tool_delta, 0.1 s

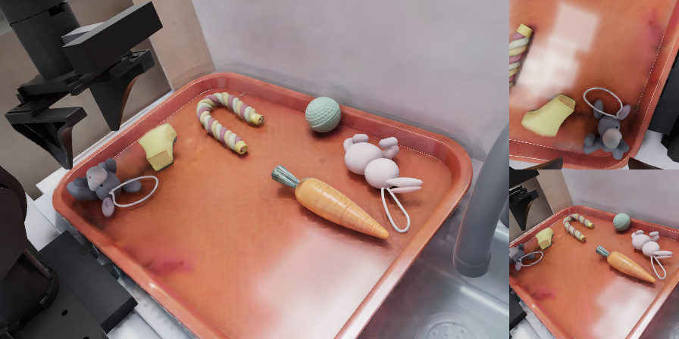R -265 278 412, 9 98 -16, -46 -10 -88, 74. Camera 347, -16 66 74, 97 24 0

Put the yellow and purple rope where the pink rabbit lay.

R529486448497488512499
